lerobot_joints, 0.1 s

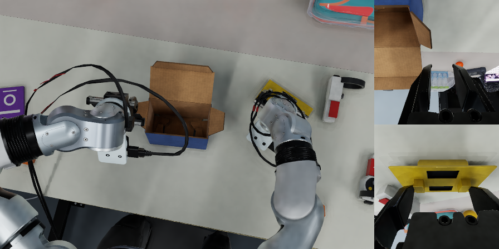R joints -86 -32 96 56 -37 -29 42, 427 -151 31, 48 -18 -86, 35 94 0, 71. L joints -101 79 -81 -25 23 -20 -73, 301 148 172, 51 11 -85, -18 98 2, 26. Camera 115 -26 899, 24 7 -97, 28 -96 0
{"right_j1.pos": -86.5, "right_j2.pos": -32.3, "right_j3.pos": 95.5, "right_j4.pos": 56.1, "right_j5.pos": -36.7, "right_j6.pos": -29.3, "right_j7.pos": 42.1, "right_grip.pos": 88, "left_j1.pos": -101.4, "left_j2.pos": 78.5, "left_j3.pos": -81.5, "left_j4.pos": -25.1, "left_j5.pos": 22.9, "left_j6.pos": -19.9, "left_j7.pos": -72.7, "left_grip.pos": 32}

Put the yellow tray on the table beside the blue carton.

{"right_j1.pos": -86.5, "right_j2.pos": -32.2, "right_j3.pos": 95.5, "right_j4.pos": 56.1, "right_j5.pos": -36.7, "right_j6.pos": -29.3, "right_j7.pos": 42.1, "right_grip.pos": 70, "left_j1.pos": -101.4, "left_j2.pos": 78.5, "left_j3.pos": -81.5, "left_j4.pos": -25.1, "left_j5.pos": 22.9, "left_j6.pos": -19.9, "left_j7.pos": -72.7, "left_grip.pos": 32}
